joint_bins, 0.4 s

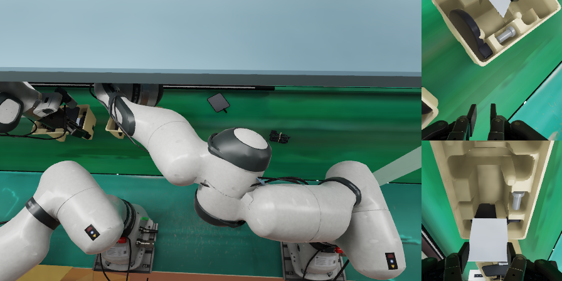R joints -85 -64 120 -77 88 125 111, 425 401 176, 4 53 -84, -100 9 1, 54. L joints -44 -79 86 -144 61 99 34, 310 529 145, 0 -35 -94, -64 -72 27, 23. Camera -106 -1 931, 46 4 -89, 4 -100 -3

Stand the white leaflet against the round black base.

125 129 138 126 151 141 104 40 128 128 128 128 128 128 128 67
